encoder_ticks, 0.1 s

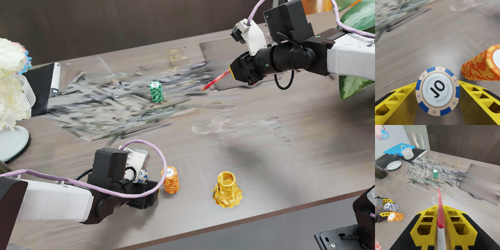R joints 22 78 63 -18 -11 -3, 374 -126 248, 69 48 -54, 54 -84 -6, 7. L joints -30 76 17 14 0 1, 258 161 27, 60 -35 -72, -51 -86 -1, 60. Camera -242 72 701, 71 -7 -70, -19 -98 -9
2301,2936,2769,1840,1927,2016,7,1703,2917,2237,2202,2049,2055,60

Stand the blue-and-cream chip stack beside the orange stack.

2394,2794,2730,1621,1987,2025,0,1706,2826,2274,1975,2051,2050,60
